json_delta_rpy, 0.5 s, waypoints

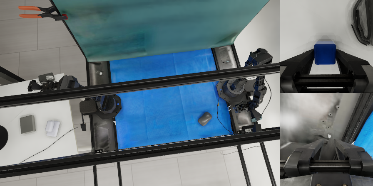R -148 -481 33, -2 13 -99, -26 96 13, 18. L 159 902 13, 12 31 -94, 94 -34 1, 40. Camera -309 268 1396, 26 -4 -96, -13 -99 0

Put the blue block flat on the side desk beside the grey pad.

{"right": {"position": {"x": 0.0, "y": 0.0, "z": -0.1}, "grip": 0.33}, "left": {"position": {"x": 0.1, "y": 0.2, "z": 0.9}, "grip": 1.00}}
